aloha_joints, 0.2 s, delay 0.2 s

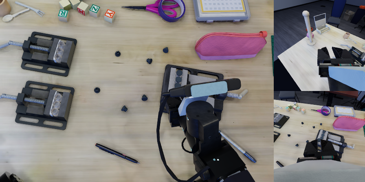R joints 23 42 16 -7 12 6, 276 -170 113, 84 13 -53, 17 -98 2, 15. L joints 44 27 24 -18 5 1, 207 427 207, 72 60 -34, 64 -77 1, 33. Camera 8 -2 859, 33 -7 -94, -1 -100 7
[0.775, 0.463, 0.413, -0.306, 0.084, 0.015, 0.34, 0.393, 0.727, 0.274, -0.126, 0.204, 0.103, 0.15]

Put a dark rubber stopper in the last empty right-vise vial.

[0.775, 0.463, 0.413, -0.306, 0.084, 0.015, 0.33, 0.368, 0.723, 0.228, 0.039, 0.230, 0.156, 0.10]
